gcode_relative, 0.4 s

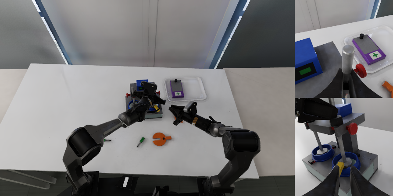R 363 -115 153, 58 79 -20, 77 -61 -20, 15. L 428 -10 204, 83 -27 -49, -31 -95 -1, 10. Camera -107 9 960, 55 1 -84, 4 -100 1

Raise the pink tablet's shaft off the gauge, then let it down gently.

T1 G91 G1 X-30.9 Y-11.6 Z-17.2 A-2.1 B-0.6 C-12.8 S25.8
T2 G91 G1 X0.0 Y1.0 Z15.7 A-0.1 B-0.2 C0.1 S5.5
